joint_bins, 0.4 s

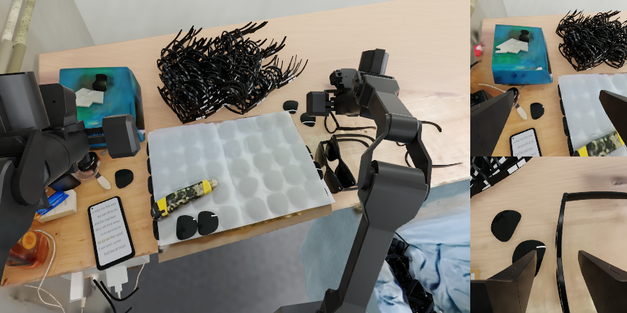R joints -22 131 104 -31 -18 -13, 542 -349 54, 59 9 -81, -2 -99 -13, 42. L joints 0 69 73 -43 1 -1, 353 188 282, 78 -2 -63, -1 -100 2, 86. Camera 20 -23 676, 53 -6 -84, -12 -99 -1

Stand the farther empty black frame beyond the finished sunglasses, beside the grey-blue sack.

119 85 113 97 123 120 121 128 128 128 128 128 128 255
